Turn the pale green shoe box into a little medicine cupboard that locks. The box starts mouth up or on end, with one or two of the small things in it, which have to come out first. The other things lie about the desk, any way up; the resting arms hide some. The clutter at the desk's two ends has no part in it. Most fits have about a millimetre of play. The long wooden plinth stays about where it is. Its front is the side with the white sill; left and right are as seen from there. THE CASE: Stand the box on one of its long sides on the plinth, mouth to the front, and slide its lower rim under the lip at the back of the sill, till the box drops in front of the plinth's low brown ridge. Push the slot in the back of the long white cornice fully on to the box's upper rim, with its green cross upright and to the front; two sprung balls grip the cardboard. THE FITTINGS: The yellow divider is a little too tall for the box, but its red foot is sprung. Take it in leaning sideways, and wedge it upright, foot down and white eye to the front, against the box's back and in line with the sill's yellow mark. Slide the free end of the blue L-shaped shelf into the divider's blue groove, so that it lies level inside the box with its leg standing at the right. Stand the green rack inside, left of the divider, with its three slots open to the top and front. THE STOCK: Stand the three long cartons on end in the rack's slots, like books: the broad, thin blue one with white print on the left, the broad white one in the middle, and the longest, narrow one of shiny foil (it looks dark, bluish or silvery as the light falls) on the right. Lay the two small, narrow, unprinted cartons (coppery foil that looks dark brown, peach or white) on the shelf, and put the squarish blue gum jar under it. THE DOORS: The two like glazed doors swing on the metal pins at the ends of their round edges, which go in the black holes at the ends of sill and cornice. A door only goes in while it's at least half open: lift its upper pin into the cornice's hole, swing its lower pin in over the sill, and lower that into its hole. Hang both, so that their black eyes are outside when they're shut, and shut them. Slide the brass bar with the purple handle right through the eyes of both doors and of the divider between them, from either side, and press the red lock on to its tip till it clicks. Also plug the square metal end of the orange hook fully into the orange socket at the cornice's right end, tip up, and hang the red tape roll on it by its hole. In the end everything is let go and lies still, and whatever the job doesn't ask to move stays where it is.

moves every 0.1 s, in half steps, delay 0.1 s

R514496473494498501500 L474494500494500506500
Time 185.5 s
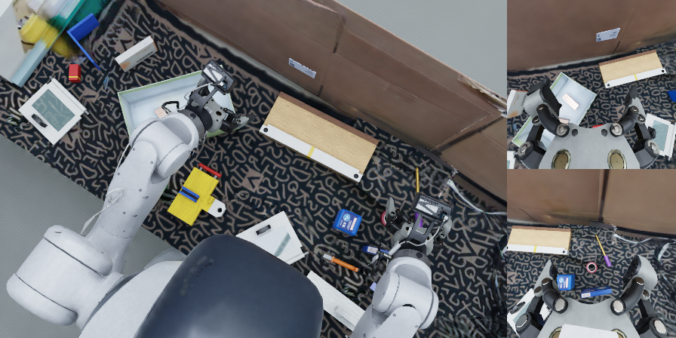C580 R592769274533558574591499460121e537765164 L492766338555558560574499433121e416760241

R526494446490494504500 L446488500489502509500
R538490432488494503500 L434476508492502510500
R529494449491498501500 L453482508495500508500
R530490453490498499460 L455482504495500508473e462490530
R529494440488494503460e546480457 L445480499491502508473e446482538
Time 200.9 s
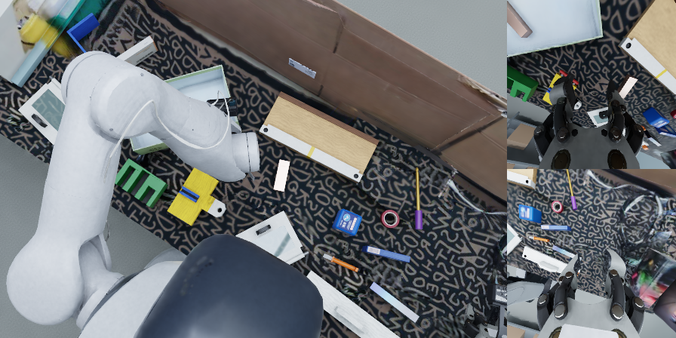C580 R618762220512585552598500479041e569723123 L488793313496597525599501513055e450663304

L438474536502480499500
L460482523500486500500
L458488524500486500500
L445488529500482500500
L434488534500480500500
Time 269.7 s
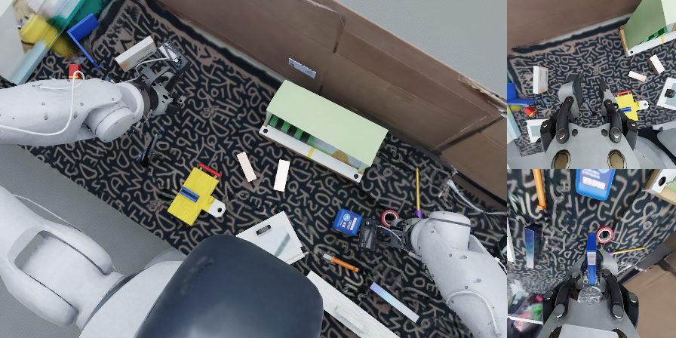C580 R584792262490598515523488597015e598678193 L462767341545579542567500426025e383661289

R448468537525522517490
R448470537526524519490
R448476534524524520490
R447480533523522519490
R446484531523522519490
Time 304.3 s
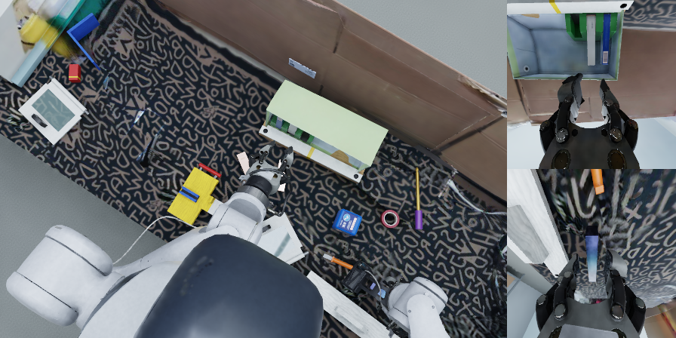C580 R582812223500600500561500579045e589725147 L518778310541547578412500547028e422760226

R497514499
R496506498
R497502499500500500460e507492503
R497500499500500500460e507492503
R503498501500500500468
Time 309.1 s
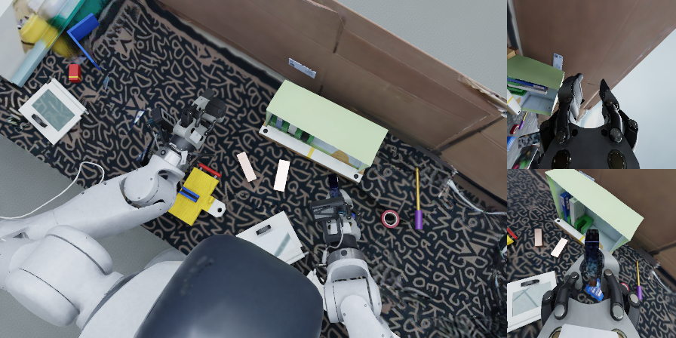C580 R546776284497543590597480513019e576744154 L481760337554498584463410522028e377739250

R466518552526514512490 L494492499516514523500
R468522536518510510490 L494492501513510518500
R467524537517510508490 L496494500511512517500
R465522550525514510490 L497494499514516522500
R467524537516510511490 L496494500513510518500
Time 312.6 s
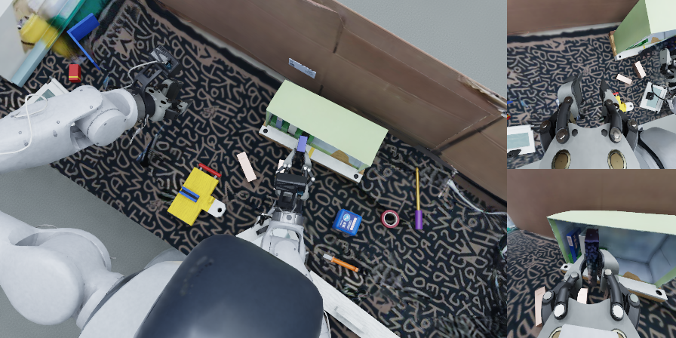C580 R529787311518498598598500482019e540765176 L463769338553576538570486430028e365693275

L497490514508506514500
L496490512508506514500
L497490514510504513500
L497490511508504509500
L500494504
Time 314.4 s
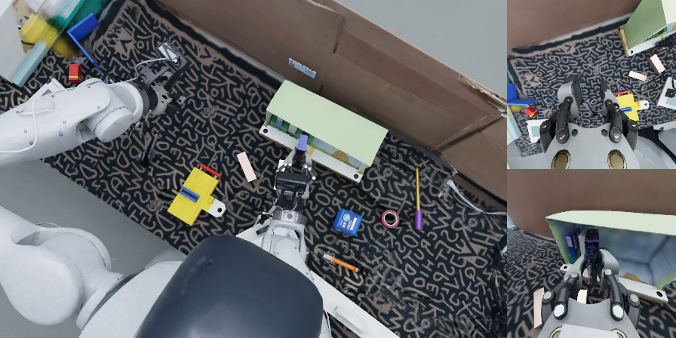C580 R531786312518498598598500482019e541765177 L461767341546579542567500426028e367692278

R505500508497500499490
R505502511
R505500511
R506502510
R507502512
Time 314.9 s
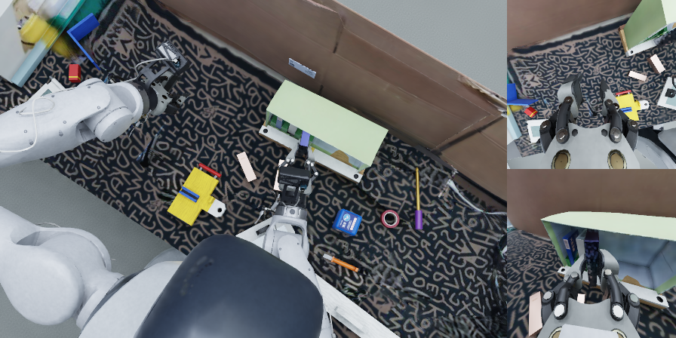C580 R532787315518499598598500482019e541765179 L461767341546579542567500426028e367692278

R506500510498498501490
R504500507498502501490
R508500505499508498490
R503502508499518498490
R500502512498526501490
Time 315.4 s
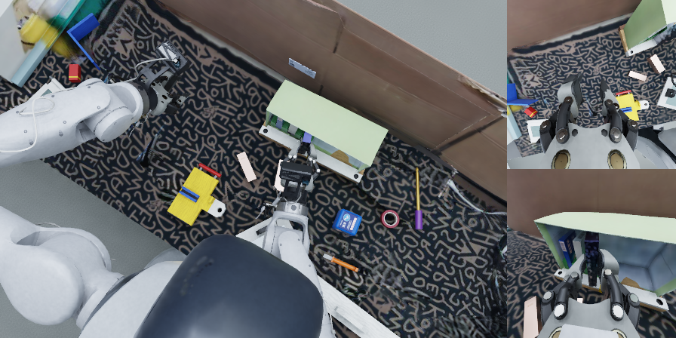C580 R534787317525499597597499475019e539765182 L461767341546579542567500426028e367692278

R495500510499520503490
R494500509501514502490
R498500508500514500490
R497500507500508500490
R498498508500510500490
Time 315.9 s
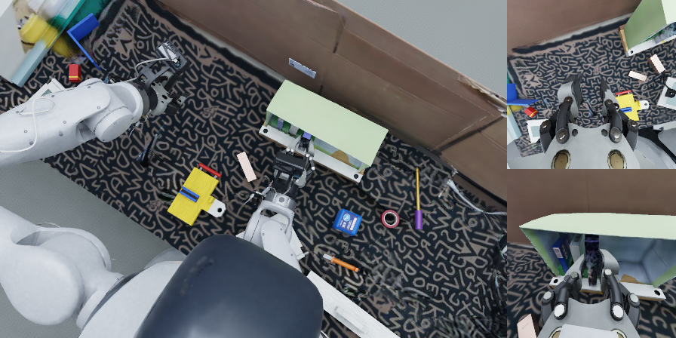C580 R533786319538499592592500462019e530765188 L461767341546579542567500426028e367692278

R502500511500514500490
R500500514501508502490
R503502512e476496510
R505502511e481498507
R505506508
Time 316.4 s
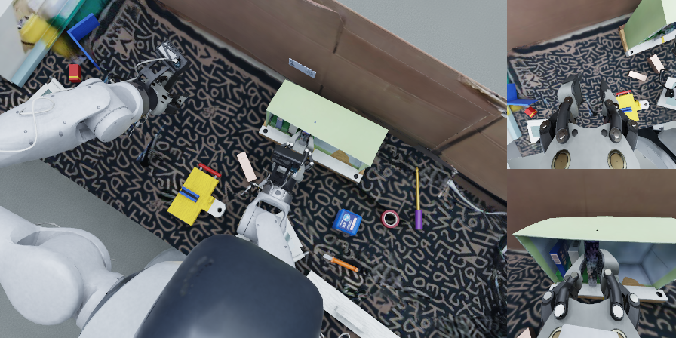C580 R534786322544499590590500456019e526764191 L461767341546579542567500426028e367692278

R504506510
R505500511
R505498508
R505498508
R505500511
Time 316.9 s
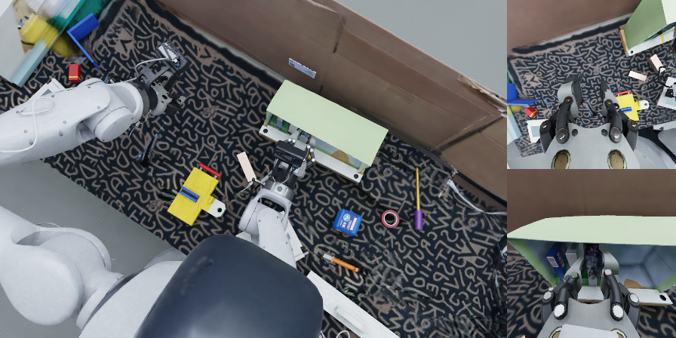C580 R536787324544499590590500456019e525764193 L461767341546579542567500426028e367692278

R503500508
R501502502
R500508500
R500506500
hold
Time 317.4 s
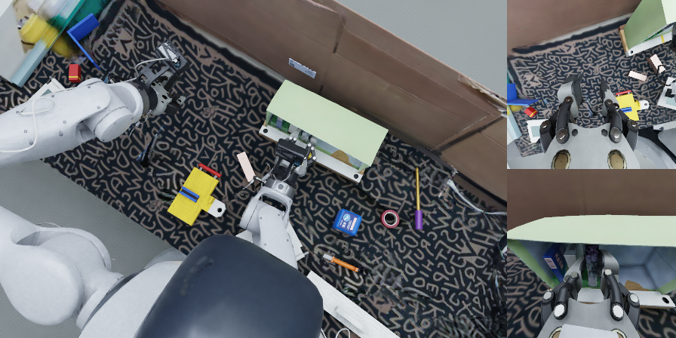C580 R536788325544499590590500456019e525763195 L461767341546579542567500426028e367692278

hold
hold
R500500500500500500514
R500500500500500500510
R500500500500500500507
hold
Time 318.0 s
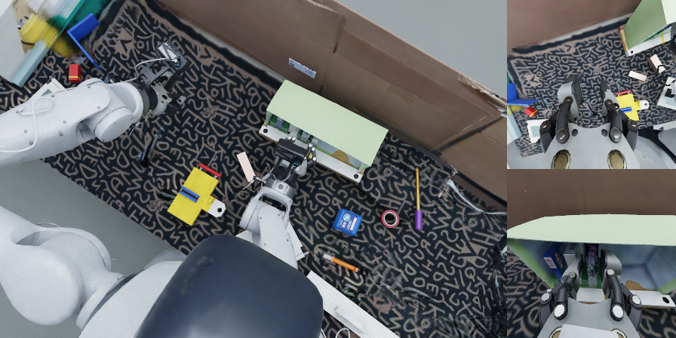C580 R536788325544499590590500456028e525764194 L461767341546579542567500426028e367692278

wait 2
R494502490
R488502477
R481506462
R480508461
R483508468
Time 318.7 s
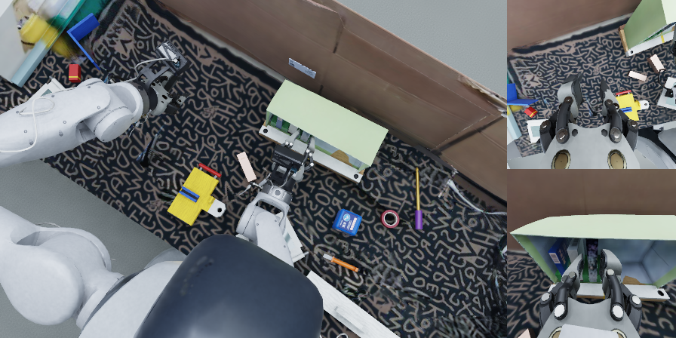C580 R533787320544499590590500456028e524764190 L461767341546579542567500426028e367692278

R486508473
R488506477
R489506479e481502477
R490506480e477500479
R494508483
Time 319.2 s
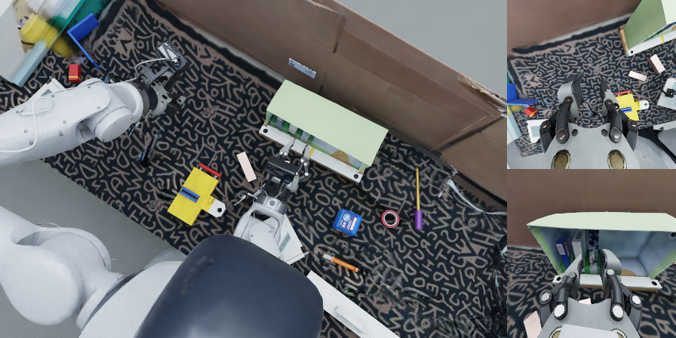C580 R531787315544499590590500456028e522765185 L461767341546579542567500426028e367692278

R492506486
R493504485
R492504484
R493504488
R496506493e486498492
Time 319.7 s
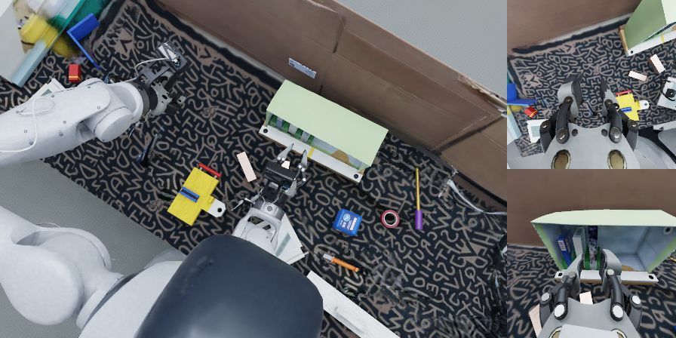C580 R529787312544499590590500456028e520765182 L461767341546579542567500426028e367692278

R498506497e488498496
R501506497
R499504498
R499504498
R499504498
R499504498
R499504498
R499504498
hold
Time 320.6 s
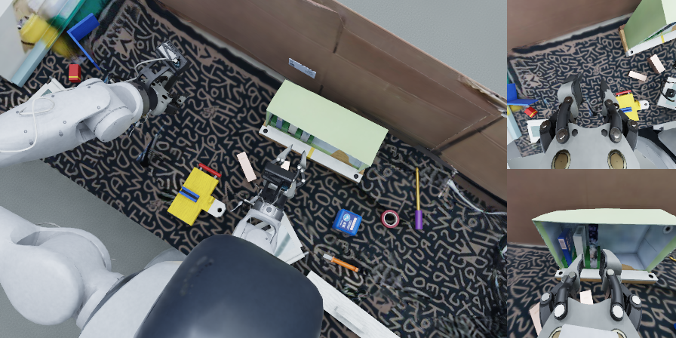C580 R529787312544499590590500456028e520765182 L461767341546579542567500426028e367692278

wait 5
R491494508500496500500e508502502
R468478532502478503500e531504512
R432454557503456505500e566504523
R397442562499436503500e597500534
R359448543492420495500e618490542
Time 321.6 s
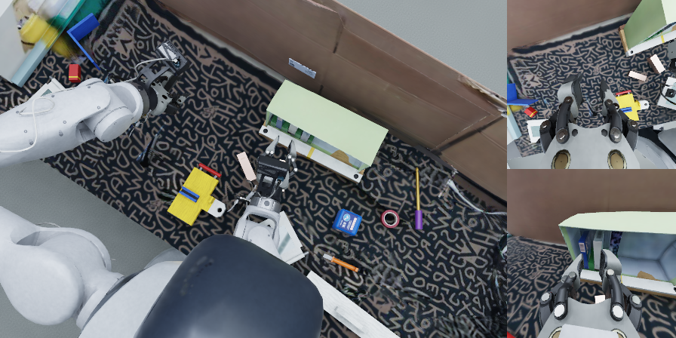C580 R514782321515503599599505485028e531764185 L461767341546579542567500426028e367692278

R344476498483410484500e634476546
R346518442473404475500e641460542
R382560390463406464500e640446536
R433590351458414458500e630434528
R485600335458428458500e615430518
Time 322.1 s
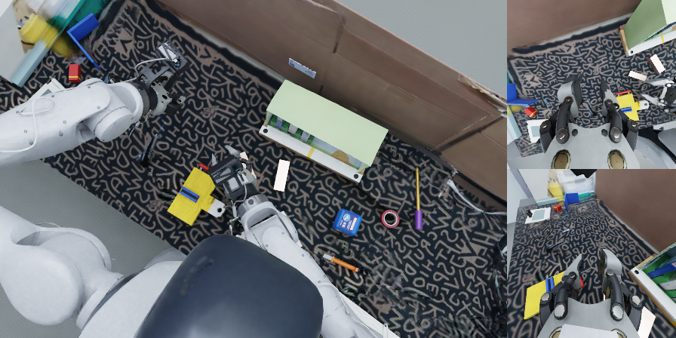C580 R477791301441537572577497564028e561756194 L461767341546579542567500426028e367692278

R522590343461442460500e593432510
R539568372471458469500e570444503
R535538424484476482500e542464500
R522516470495490492500e518484498
R510502496
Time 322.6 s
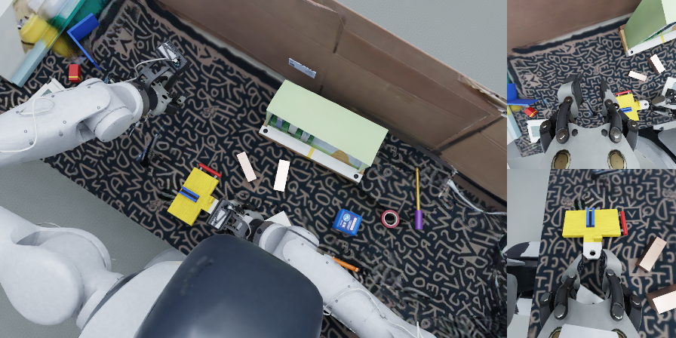C580 R482806274433563540551500586028e578745196 L461767341546579542567500426028e367692278

hold
hold
hold
R498502501499500498540
R494506501499500498540
R479518511500500500528
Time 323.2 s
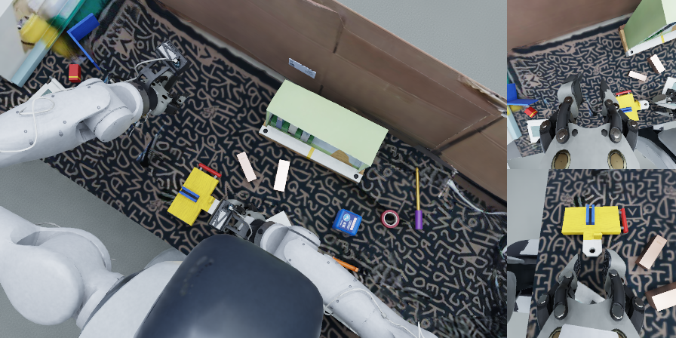C580 R482807275434564540551500586060e577745197 L461767341546579542567500426028e367692278

R468530517500500500510
R465530515
R466526514
R474520511
R479514508
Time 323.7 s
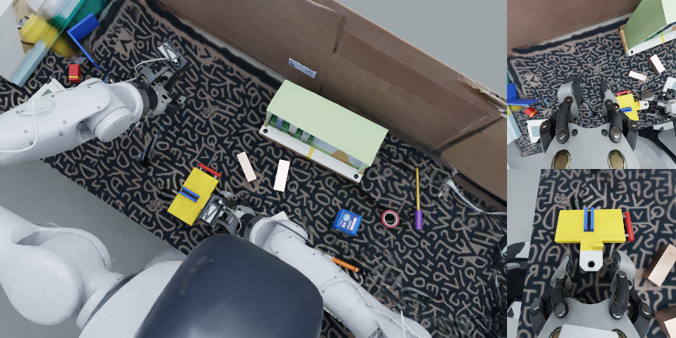C580 R475813279434564540551500586069e571748201 L461767341546579542567500426028e367692278

R489508505
R496504500
R497502499501500502460
R496500498501500502460
R498502497498500501460
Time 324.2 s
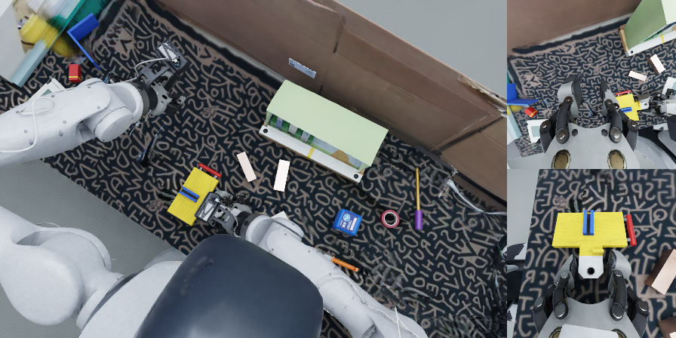C580 R474814280434563540551500586043e570749202 L461767341546579542567500426028e367692278

R499502498498500501460
R499502498500500500460
R499502498500500500460
R502478499
R504454502
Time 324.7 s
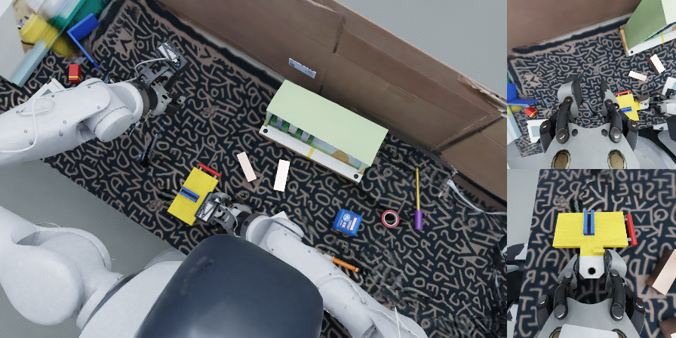C580 R474812279434564539551501586043e570748202 L461767341546579542567500426028e367692278

R501440506
R501440506
R499464503
R500484504
hold
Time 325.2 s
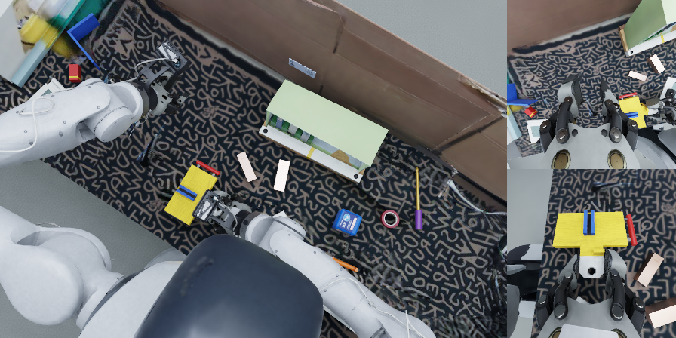C580 R474803279434564539551500586043e572747201 L461767341546579542567500426028e367692278

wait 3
R495490503499504506490e499504494
R485470509494516525490e493514478
R476442518489532551490e489528455
R491424531487548569490e481538432
R530420548485562578490e474542413
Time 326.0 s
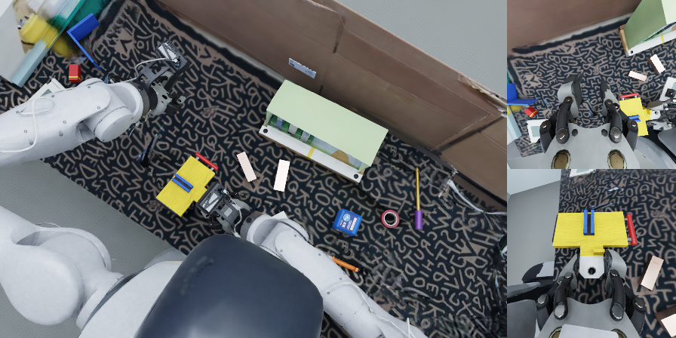C580 R471791284426542552565524572043e570751193 L461767341546579542567500426028e367692278

R580432556481576580490e470540399
R633460554478586578490e467532391
R676498534477590569490e468520388
R701534505475588555490e469510390
R699560475474582542490e471500400
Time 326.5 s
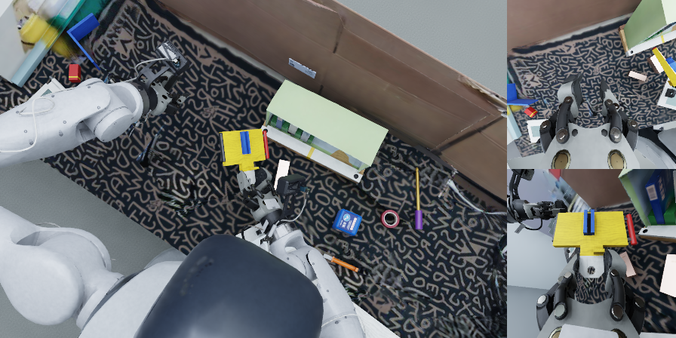C580 R513784296474517595560580502043e563757168 L461767341546579542567500426028e367692278

R675568455477570531490e476494416
R630560448482552521490e482492436
R576540460487530510490e489494460
R528518480495512503490e495496484
R504504495
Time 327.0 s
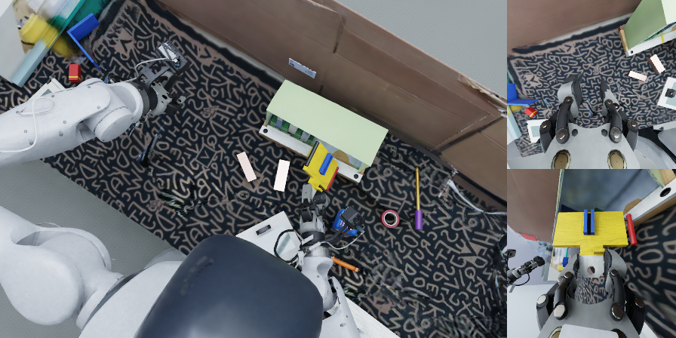C580 R537794288503526596545586475043e560756155 L461767341546579542567500426028e367692278

hold
hold
hold
R509500518
R520500539
R527494551
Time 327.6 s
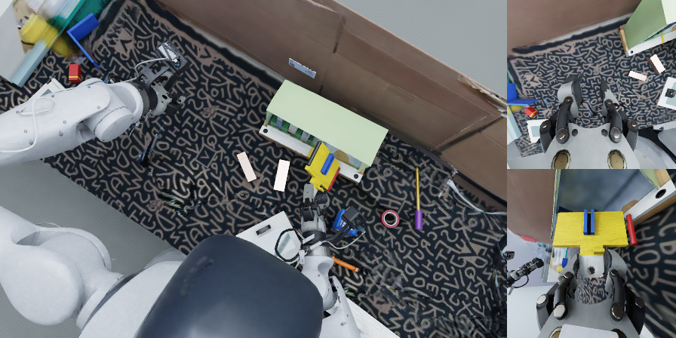C580 R539794293503527596545586475043e560757158 L461767341546579542567500426028e367692278

R527494551
R526494550
R527494551
R527494551
R526494550
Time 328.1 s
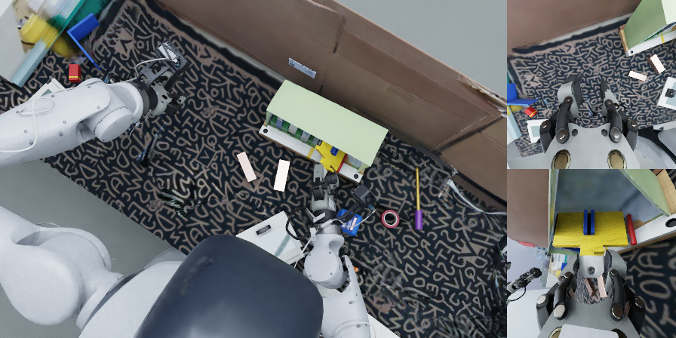C580 R546794305503527596545586475044e560759167 L461767341546579542567500426028e367692278

R517494539
R509494530504498502490
R494498520508498514490
R487502513511500521490
R479504511511500526490
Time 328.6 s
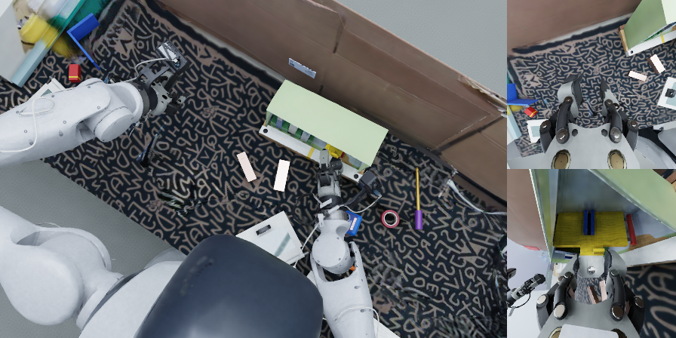C580 R545793311499520598536591481044e558760173 L461767341546579542567500426028e367692278

R479506511512500528490
R480506510512502528490
R482506509511502526490
R487506506508500516490
R489504505507500515490
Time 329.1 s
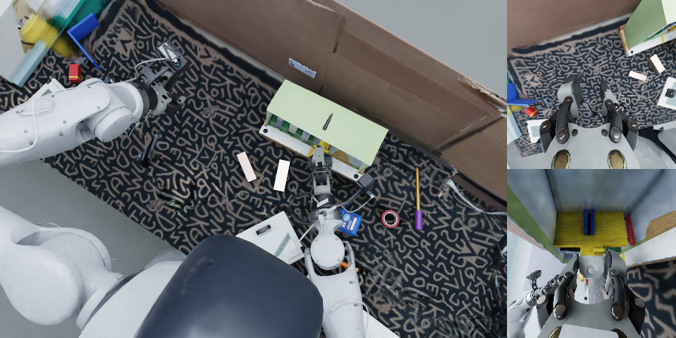C580 R542794313497509600516598491044e552763175 L461767341546579542567500426028e367692278

R487504506509500518490
R487504506508500516490
R487502506508500516490
R485502507509498518490
R489502505506498513490
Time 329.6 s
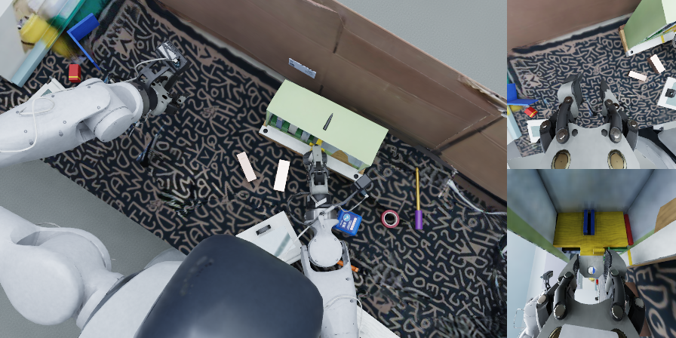C580 R539794314496501600502600499044e550763177 L461767341546579542567500426028e367692278

R494502501
R496502500
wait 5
R498500501
R499498503
R502500503
hold
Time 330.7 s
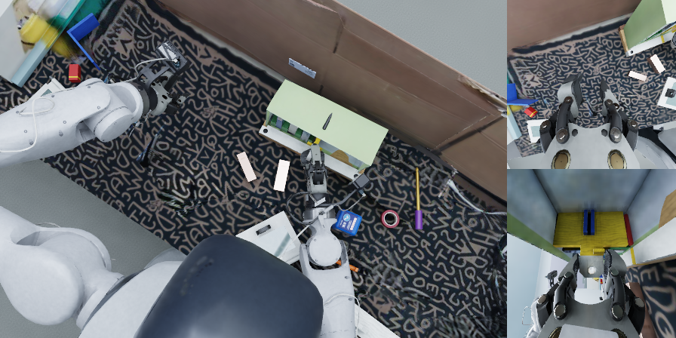C580 R539794314495501600500600499044e548764178 L461767341546579542567500426028e367692278

hold
hold
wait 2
R501500502500502500516
R501500502500502500516
R503500501500500500514
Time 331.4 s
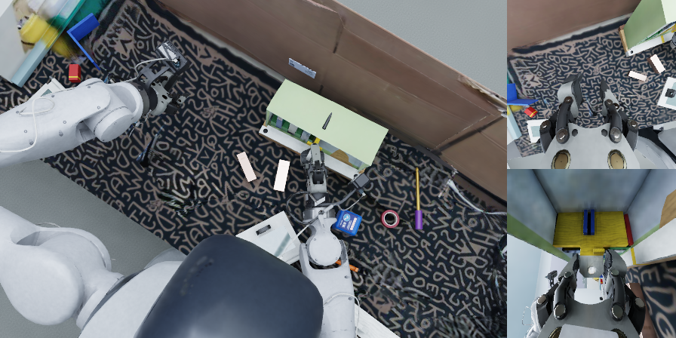C580 R538794315496501600500600499055e548764178 L461767341546579542567500426028e367692278

R504500500
R504500500
R506498501
R506498501
R506500487
R507500474
R506502461
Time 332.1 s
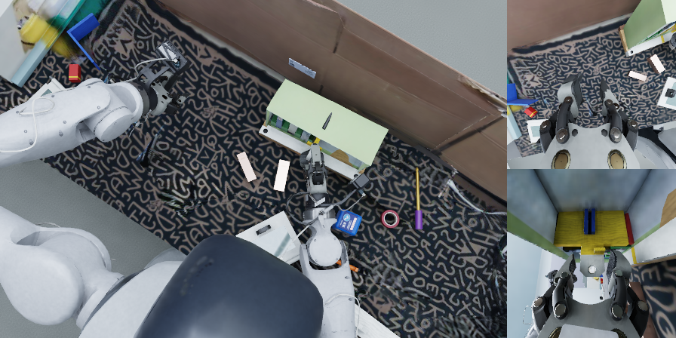C580 R538794312495500600500600500058e549764176 L461767341546579542567500426028e367692278

R507502458
R505504466
R505502471
R506500475
R507500477
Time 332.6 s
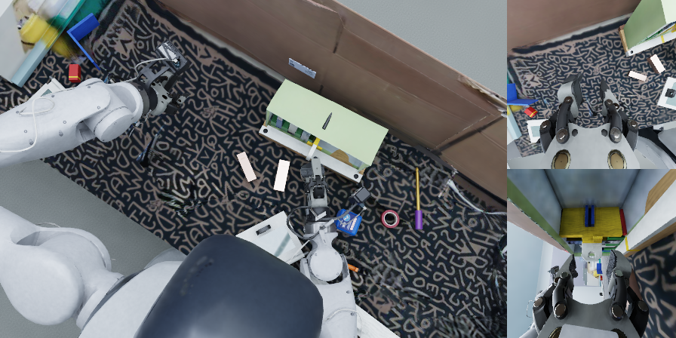C580 R539794305495501600500600499058e550763169 L461767341546579542567500426028e367692278

R505500481
R506500482
R505500485
R505500485
R505500485
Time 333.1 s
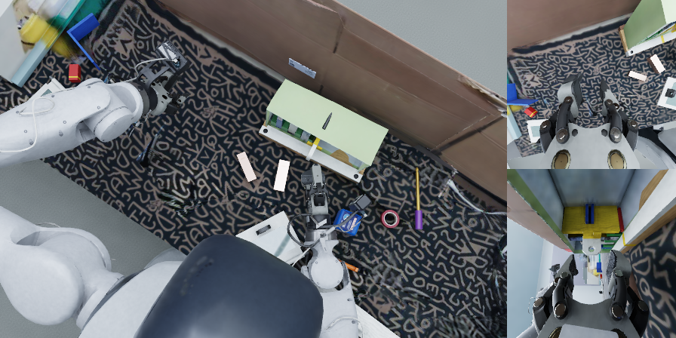C580 R539794301495501600500600499058e551762166 L461767341546579542567500426028e367692278

R505500490
R506500494
R505498497
R503498498
R504500500
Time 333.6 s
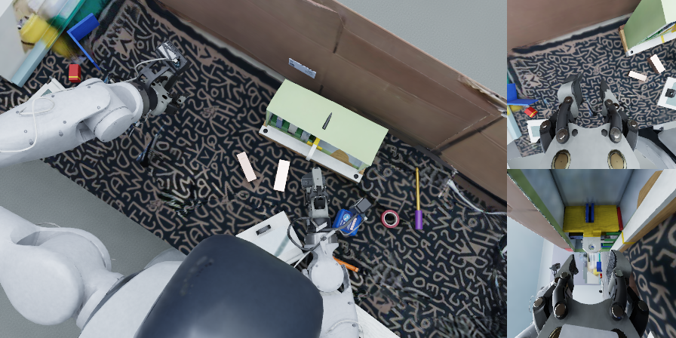C580 R539794300495500600500600500058e552762163 L461767341546579542567500426028e367692278

R504500500
R504500500
R504500500
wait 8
R506484475499500484500
R512470448498498466500
R511474434497500462500
R510484433497502462500
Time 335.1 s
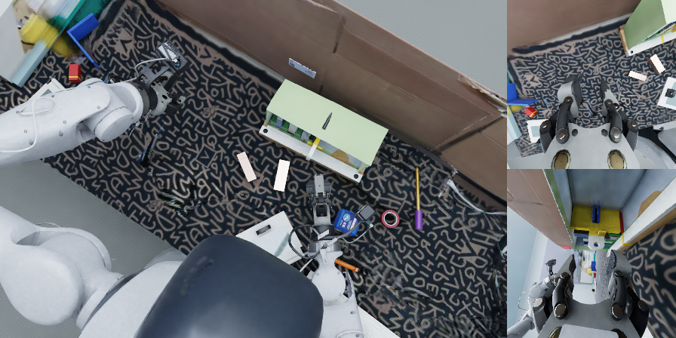C580 R542790292496502600520598499058e555758156 L461767341546579542567500426028e367692278

R506494433494504464500
R506500433493506462500
R502506435491506463510
R500512436491506466510
R500514439491506466512
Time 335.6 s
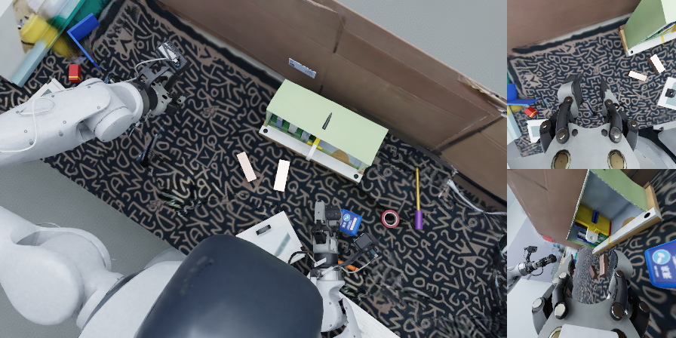C580 R544789276504508600552585491067e560751144 L461767341546579542567500426028e367692278

R501518441490506464507
R501520445488506465510
R502524450486508466507
R505524455486508466508
R505524459487506468505
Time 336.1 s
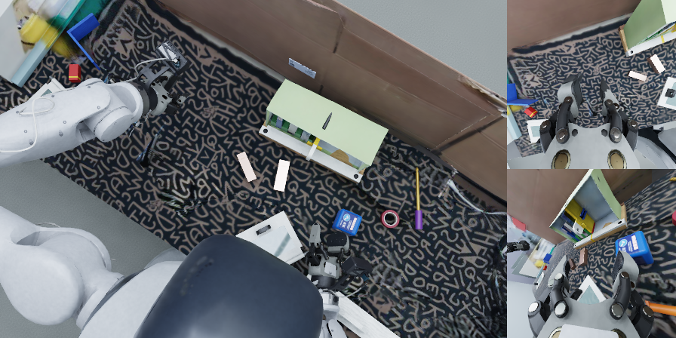C580 R547795262517516597578558477082e561746136 L461767341546579542567500426028e367692278

R508524464487506468500
R509526469484508467500
R512528474483506466500
R511526479483506468500
R507518489489504483500
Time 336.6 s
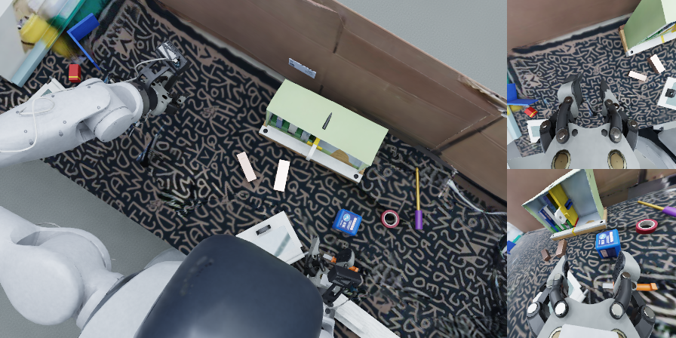C580 R551800255528521593589530466083e560745135 L461767341546579542567500426028e367692278

R505512497493502485500
R513514499489502479500
R512514500487502480500
R506506501495502489500
R504506502497500492500
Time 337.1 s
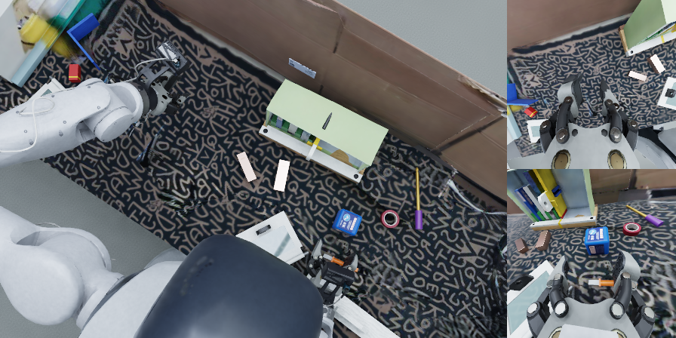C580 R553803254534524591592513463083e561746136 L461767341546579542567500426028e367692278

R507508503494502490500
R509508504492502486500
R508506505492500486500
R509508504493500488500
R505504504496500493500
